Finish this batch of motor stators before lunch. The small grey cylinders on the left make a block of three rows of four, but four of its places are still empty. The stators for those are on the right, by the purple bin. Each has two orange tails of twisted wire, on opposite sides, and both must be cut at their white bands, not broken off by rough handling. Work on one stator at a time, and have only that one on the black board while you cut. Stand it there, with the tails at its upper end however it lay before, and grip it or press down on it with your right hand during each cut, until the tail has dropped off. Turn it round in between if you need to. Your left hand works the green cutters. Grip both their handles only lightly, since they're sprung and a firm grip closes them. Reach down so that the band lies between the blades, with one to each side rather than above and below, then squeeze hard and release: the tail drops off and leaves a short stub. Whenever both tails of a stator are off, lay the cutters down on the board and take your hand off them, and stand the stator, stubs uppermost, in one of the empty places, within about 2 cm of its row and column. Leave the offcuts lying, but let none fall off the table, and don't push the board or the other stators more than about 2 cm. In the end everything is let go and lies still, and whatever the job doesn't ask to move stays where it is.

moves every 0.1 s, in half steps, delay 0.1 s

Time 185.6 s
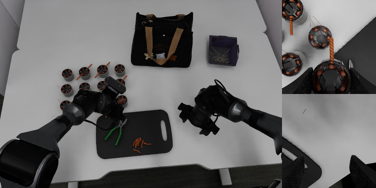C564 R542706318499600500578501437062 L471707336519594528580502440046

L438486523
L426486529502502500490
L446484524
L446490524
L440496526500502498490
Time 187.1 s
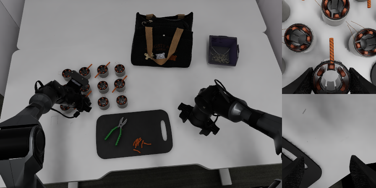C564 R542706318499600500578501437062 L441715348521593530581501441046

L504522498
L504518498
L506516498
L506516498
L506516498
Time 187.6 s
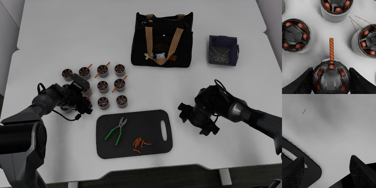C564 R542706318499600500578501437062 L441719348521593530581501441046

L506512498
L504506498
L504502498
L506500496
L506500496
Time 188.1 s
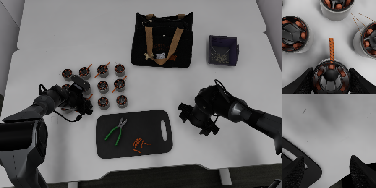C564 R542706318499600500578501437062 L441721348521593530581501441046

L506500496
L504498496
L504498496
L504500496
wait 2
L500498500500502500514
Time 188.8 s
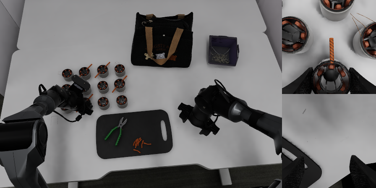C564 R542706318499600500578501437062 L441721348521593531580501441046

L500498500500502500512
L500500500500500500510
hold
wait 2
L498478500
L498458498
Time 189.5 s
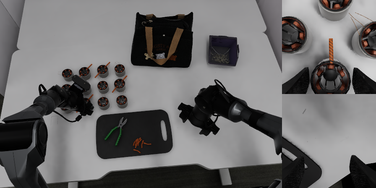C564 R542706318499600500578501437062 L442721347522593530580501440057

L495430482
L492408469500502502500
L490422447498502502500
L491446427
L492466413492502501500
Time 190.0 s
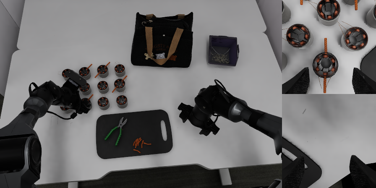C564 R542706318499600500578501437062 L442706343523592531580501440057

L493482431492500501500
L493482433
L493482433498500502500
L493482433
L494484441
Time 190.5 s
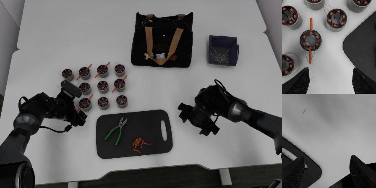C564 R542706318499600500578501437062 L441700329523593529580499440057

L496488452
L495490460
L495494466500502502500
L494496469
L494498473
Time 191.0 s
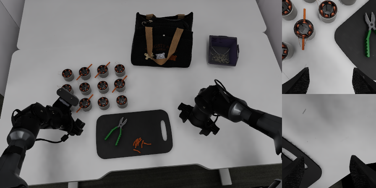C564 R542706318499600500578501437062 L441697321523593530580500440057

L496498476500500502500
L496498478
L498498478
L497500482
L497502486
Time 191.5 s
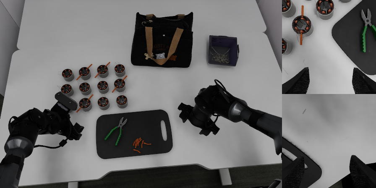C564 R542706318499600500578501437062 L441695317523592531580500440057

L495504490
L495506492
L494506494
L496506494
L496504494
L498502496
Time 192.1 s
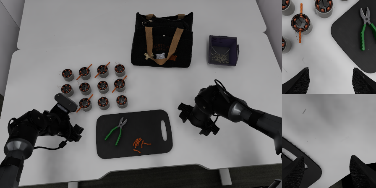C564 R542706318499600500578501437062 L440695316523592531580500440057

hold
hold
hold
hold
hold
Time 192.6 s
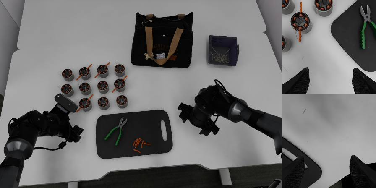C564 R542706318499600500578501437062 L440695316522593530580501440057

hold
hold
hold
hold
hold
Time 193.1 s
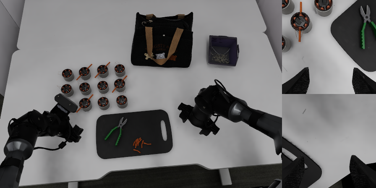C564 R542706318499600500578501437062 L440695316522593530580501440057

hold
hold
hold
hold
hold
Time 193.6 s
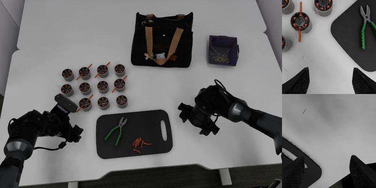C564 R542706318499600500578501437062 L440695316522593530580501440057

done
